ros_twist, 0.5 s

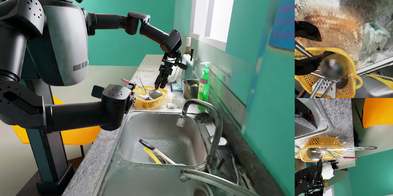R 310 26 284, -2 94 -35, 25 34 91, 92. L 440 298 235, -33 -30 -89, -49 -76 43, 39. Camera 469 -787 625, -9 92 -38, 100 9 0

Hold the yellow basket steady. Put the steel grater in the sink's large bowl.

right_twist: {linear: {x: 0.002, y: 0.032, z: -0.013}, angular: {x: 0.00, y: 0.00, z: 0.00}}
right_gripper: {position: 0.092}
left_twist: {linear: {x: 0.001, y: 0.001, z: 0.000}, angular: {x: 0.00, y: 0.00, z: 0.00}}
left_gripper: {position: 0.040}
